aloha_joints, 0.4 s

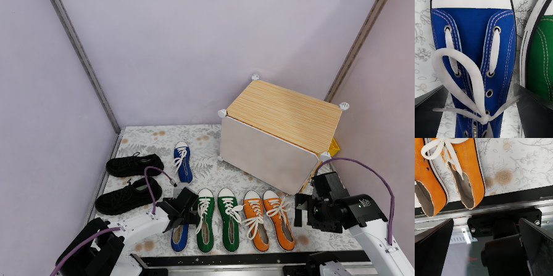R joints 10 49 54 -76 5 21, 130 -282 170, 33 -3 -94, -18 -98 -4, 86. L joints -40 79 33 -19 -19 -35, 220 167 24, 51 -1 -86, -1 -100 0, 85. Camera -110 64 894, 66 -1 -75, -2 -100 0
[-0.696, 1.381, 0.573, -0.334, -0.325, -0.614, 0.98, 0.173, 0.853, 0.936, -1.331, 0.081, 0.361, 0.99]

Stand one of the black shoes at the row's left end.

[-0.728, 1.356, 0.733, -0.637, -0.424, -0.865, 0.99, 0.173, 0.853, 0.936, -1.331, 0.081, 0.361, 1.00]
